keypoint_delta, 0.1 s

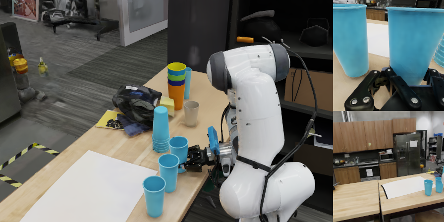R 41 882 1034, -97 23 3, 3 1 100, 52. Camera 923, 0 53 85, 100 0 0

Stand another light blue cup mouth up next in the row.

R499507497497495518499494493
